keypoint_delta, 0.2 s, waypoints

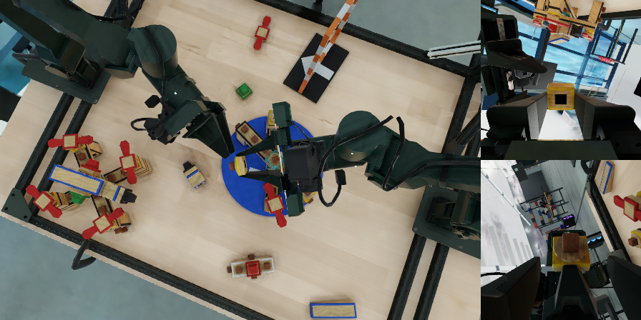R -30 529 101, 63 16 -76, 13 94 31, 49. L 1 533 75, -98 16 -11, 16 29 -94, 31. Camera 766, -1 99 15, 100 1 0

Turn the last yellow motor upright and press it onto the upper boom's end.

R500500500499496499500504501 L501501500498497509501503490
